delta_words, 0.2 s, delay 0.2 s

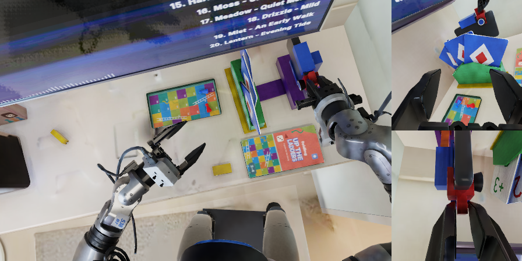R 149 659 214, -16 65 75, -96 7 -27, 13. L -88 690 119, 77 2 64, 56 48 -68, 57. Camera 850, -11 98 18, 99 12 0

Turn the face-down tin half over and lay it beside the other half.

R left 1 up 4 near 5 tipaway 0 open 17 L right 0 tipaway 0 open 1
